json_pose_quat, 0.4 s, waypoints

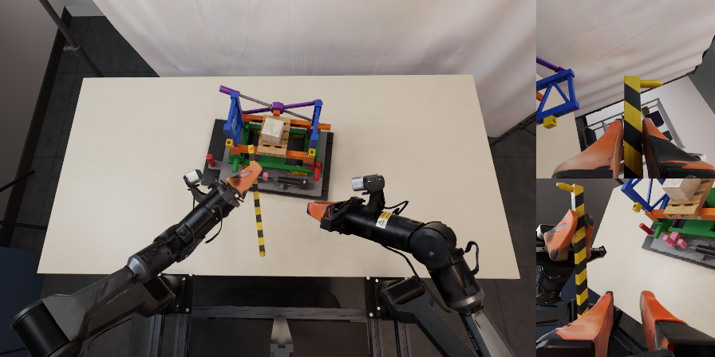R 168 -83 330, 38 77 -52, 31 -63 -71, 26. L 243 49 348, 68 -71 17, -35 -10 93, 14. Camera 2 -3 980, 33 3 -94, 2 -100 -3
{"right": {"position": [0.168, -0.083, 0.330], "rotation": [0.424, -0.869, -0.059, -0.249], "gripper": 0.026}, "left": {"position": [0.243, 0.049, 0.348], "rotation": [0.656, 0.628, 0.137, 0.397], "gripper": 0.014}}

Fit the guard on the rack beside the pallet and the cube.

{"right": {"position": [0.203, -0.176, 0.301], "rotation": [0.193, -0.876, -0.108, -0.428]}, "left": {"position": [0.263, 0.015, 0.331], "rotation": [0.455, 0.653, -0.120, 0.594], "gripper": 0.000}}
